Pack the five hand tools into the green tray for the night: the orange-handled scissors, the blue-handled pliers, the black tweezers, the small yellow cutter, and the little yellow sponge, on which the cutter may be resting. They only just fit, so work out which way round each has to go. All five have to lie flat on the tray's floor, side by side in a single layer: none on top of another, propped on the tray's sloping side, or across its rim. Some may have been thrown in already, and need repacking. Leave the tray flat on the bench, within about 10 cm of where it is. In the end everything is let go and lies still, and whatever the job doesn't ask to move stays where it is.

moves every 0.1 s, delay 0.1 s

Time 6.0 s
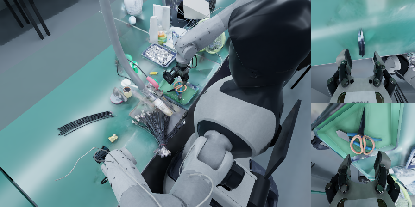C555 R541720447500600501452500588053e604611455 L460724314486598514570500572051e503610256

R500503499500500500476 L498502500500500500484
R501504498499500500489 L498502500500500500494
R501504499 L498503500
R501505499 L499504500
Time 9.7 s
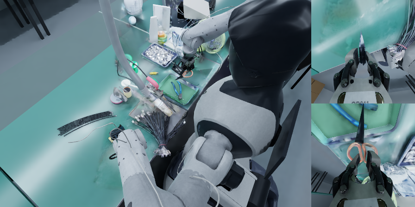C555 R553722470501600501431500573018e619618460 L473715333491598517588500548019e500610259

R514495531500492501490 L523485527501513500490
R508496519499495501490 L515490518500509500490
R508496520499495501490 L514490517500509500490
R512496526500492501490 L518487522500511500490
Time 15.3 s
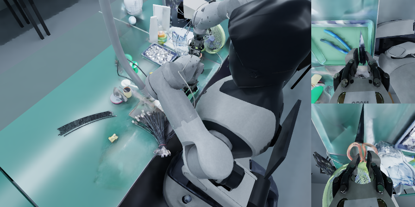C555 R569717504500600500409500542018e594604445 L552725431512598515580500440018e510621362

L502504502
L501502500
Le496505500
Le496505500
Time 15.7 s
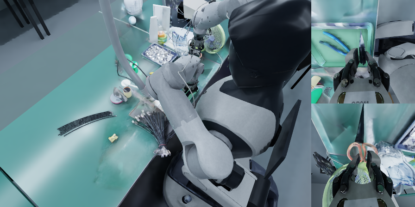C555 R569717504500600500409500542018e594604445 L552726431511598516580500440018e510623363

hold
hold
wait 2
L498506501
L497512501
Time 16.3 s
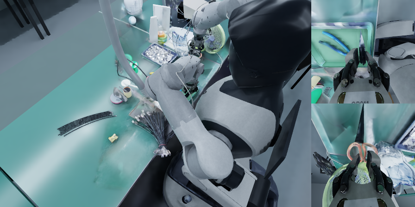C555 R569717504500600500409500542018e593604445 L552726431512598516580500440018e509624363

L497514500
L498510499
L499508500
L499508500
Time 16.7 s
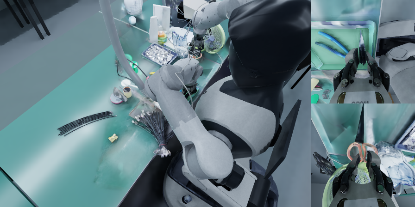C555 R569717504500600500409500542018e593604445 L552730431512598515580500440018e509626364

L500508500
L499508500
L499508500e497508501
L499506500
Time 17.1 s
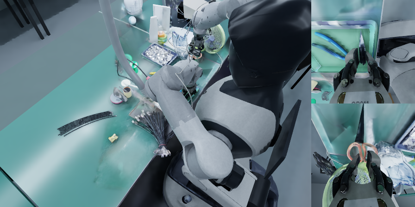C555 R569717504500600500409500542018e593604445 L551733431511598516580500440018e509628364

L500503500
hold
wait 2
L500501501500499500514
L500501501500499500506
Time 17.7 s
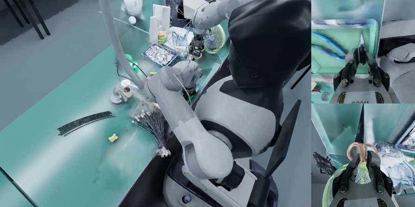C555 R569717504500600500409500542018e593604445 L551734431512598515580500440020e508629365

hold
hold
hold
hold
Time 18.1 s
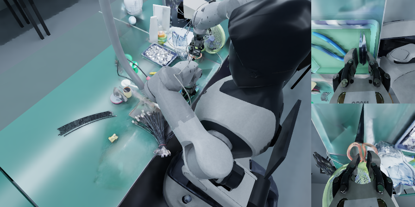C555 R569717504500600500409500542018e593604445 L551734431512598515580500440024e508628364

hold
L500483500
L499467500
L493469507502491499534
L488482511503484498534
L486492510503482499522
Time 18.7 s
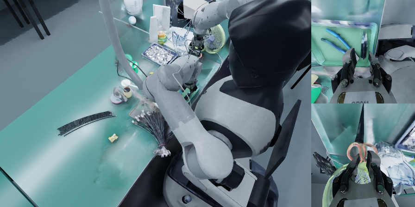C555 R569717504500600500409500542018e593604445 L549724433511598518587499451053e507625362

L487496511504482499505
L488498510503482498500
L487498510503481498500
L487498512504481499500e500499500
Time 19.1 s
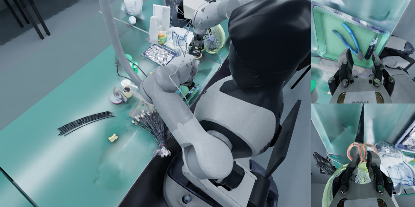C555 R569717504500600500409500542018e593604445 L543723438506597525597500477058e505625361

L488498511503483499500e502498501
L490499507502490501500
L492499506502491501500
L493499505502490500500
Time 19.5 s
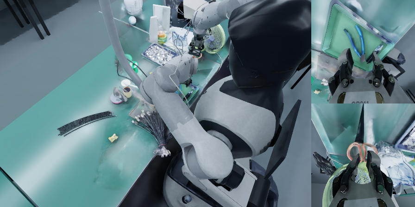C555 R569717504500600500409500542018e593604445 L539723441501596529600500496058e505625361

L494499506502491500500
L495499505501493500500
L495499505501493500500
L496499505501493500500
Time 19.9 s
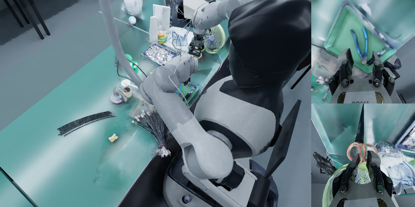C555 R569717504500600500409500542018e593604445 L537723443497595531600500508058e505626362

L496499505502493499500e504497501
L497499504502495499500e504496501
L495499501
hold
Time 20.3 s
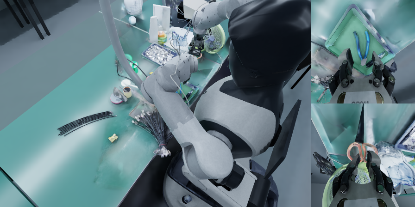C555 R569717504500600500409500542018e593604445 L536723444496594533599499515058e505626362

hold
hold
L500508500
L500516500
L501516498
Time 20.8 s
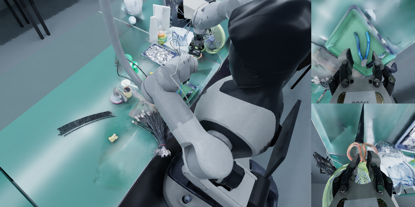C555 R569717504500600500409500542018e593604445 L536725445496594533599499515058e506627362

L500513499
L500511500
L501511500
L501507500
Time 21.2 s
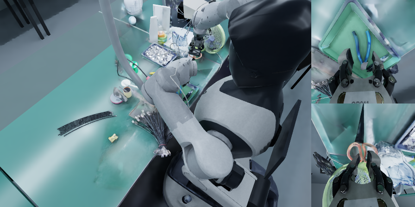C555 R569717504500600500409500542018e593604445 L536730444496594533599499515058e506630363

L500506500
L499506500
L500507500e505501503
L501507500e505501503
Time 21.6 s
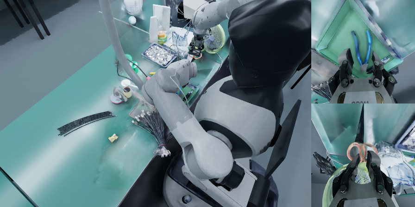C555 R569717504500600500409500542018e593604445 L536732444497594533599498515058e506631364

L499506500
L499503501500500501462
L500502500500500500462
L500500500500500500475
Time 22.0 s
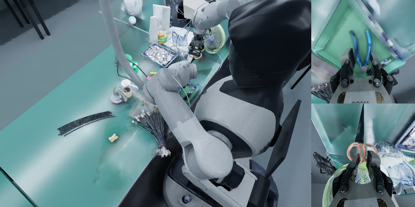C555 R569717504500600500409500542018e593604445 L536733444496594533599499515043e507631365

L500500500500500500477
L500500500500500500477
L499500500500500500477
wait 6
L499486499499497500490
L497472499499495500490
L492474501501490500490
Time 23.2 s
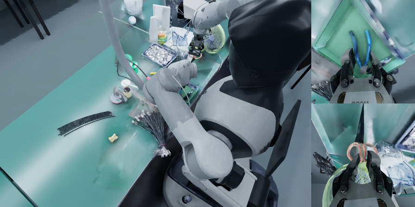C555 R569717504500600500409500542018e593604445 L535729444494595531598500519043e507630364

L488485499501484500490
L488495497501482500490
L491498498501483500490
L496500498500490499490e507493502
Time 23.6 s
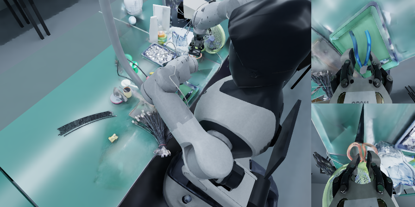C555 R569717504500600500409500542018e593604445 L529726442485594529590501543043e506628363

L496499499501492499490e510489502
L488497500501490502490
L491499499500490501490
L495499500500492500490
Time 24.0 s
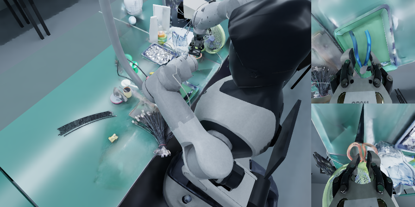C555 R569717504500600500409500542018e593604445 L527726441482595527584500555043e507626363

L496499500500493500490e510491502
L495499500501492500490e513488503
L490497501501493503490
L493498500500496501490
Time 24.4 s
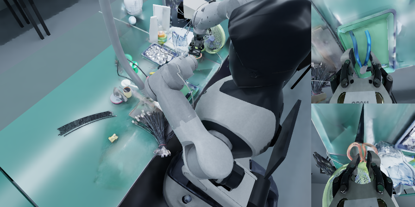C555 R569717504500600500409500542018e593604445 L525726441480595525577499564043e509625364

L499499501
hold
hold
L500506501
L500511500500501500490
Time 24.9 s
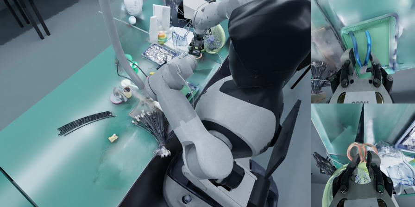C555 R569717504500600500409500542018e593604445 L524726441480595525576499565043e509625364

L500513499500502501490
L500510500e510496504
L501508500e512495504
L497505501
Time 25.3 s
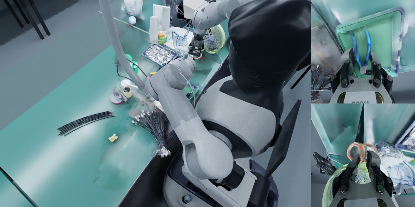C555 R569717504500600500409500542018e593604445 L525731441480595525577499563043e511626365

L498505501
L501506501
L501507500
L500505501
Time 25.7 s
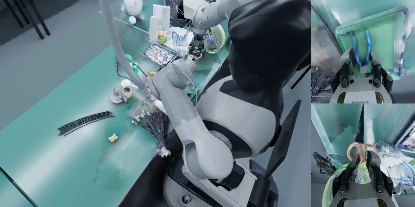C555 R569717504500600500409500542018e593604445 L524733441479594526577500563043e512627366

L501503500
Le504497501
Le504497501
hold
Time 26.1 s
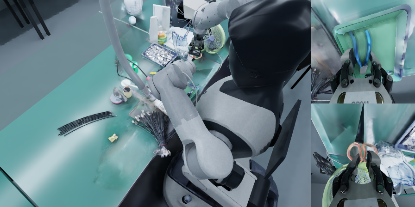C555 R569717504500600500409500542018e593604445 L524733441480595525577499564043e512627366

hold
hold
hold
L500500500500501500514
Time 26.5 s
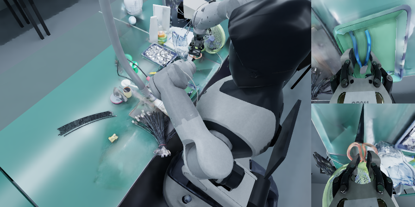C555 R569717504500600500409500542018e593604445 L524733441479594526577500563043e513627366

L500500500500501500505
hold
hold
hold
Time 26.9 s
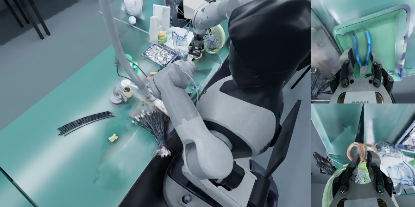C555 R569717504500600500409500542018e593604445 L524733441479594526578500563048e513626366

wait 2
L500485500
L500470500
L499474503
R496501489501498500490 L502476495501503500500
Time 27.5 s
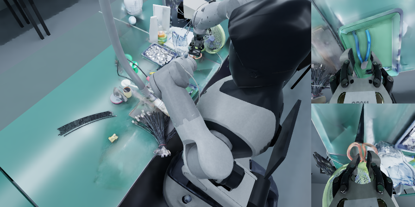C555 R569717504500600500409500542018e593604444 L524726441479594526578500563048e513620363

R491503479501496500490 L505473486500507499500
R488503472499496500490 L505466484501509499500
R493502482 L503478491501505500500
R491502480500496500490 L504480489500506500500
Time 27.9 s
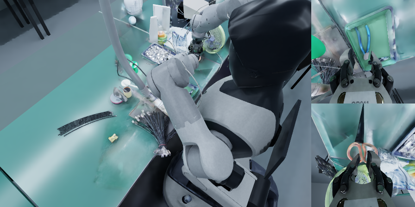C555 R566718496500600500408500539018e592602441 L525716436482594528583499555048e511611357

R487504472500495500490 L506476484500509500500
R484505464500494500490 L506469482501510500500
R490503476500496500490 L505479487500507500500e504479483
R490502475499496500490 L503480486500506500500e504480482
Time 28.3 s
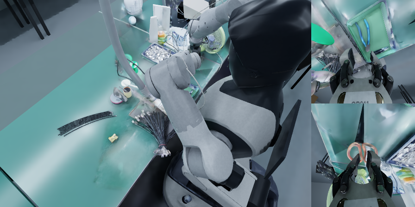C555 R561720485500600501406500533018e590600436 L528707429486595529590499544048e510603350

R488503471500495500490 L502476481500508500500
R485505465500494500490 L501472478501509500500
R490503475500496500490 L502480485501506500500
R490503475500496500490 L500483483500506500500
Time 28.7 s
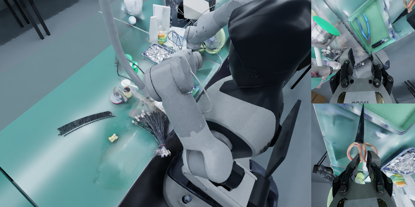C555 R556721474500600501404500527018e587598431 L528698422489595531594499535048e510595340

R488504471500495500490 L499480477500508500500
R486505465499494500490e497497489 L497476474501508500500
R490503476500496500490e499498494 L499484483501505500500
R490502475500496500490 L497486481501505500500
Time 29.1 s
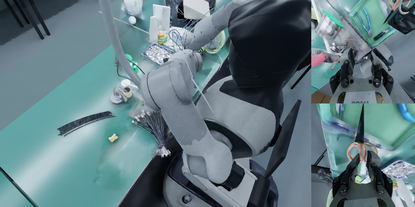C555 R551723464500600501402500522018e585597427 L527691413492594532597500525048e508590329

R488503470500495500490 L495484474500507500500
R486504465500493500490 L491482471500507500500
R491503476500495500490 L494488481500504500500
R492503480500496500490 L489493480500505500500
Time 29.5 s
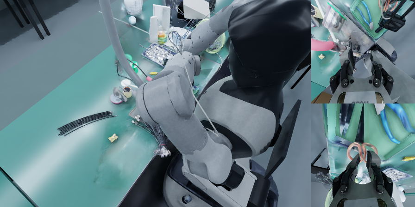C555 R546724453500600501401500515018e582596422 L525685404495595532599500516048e506588316

R491503479500497500490 L483495474500509500500
R490503475500496500490 L478495470501509499500
R494502484500497500490 L475503475501509499500
R498501494e502500504 L472510480500509499500
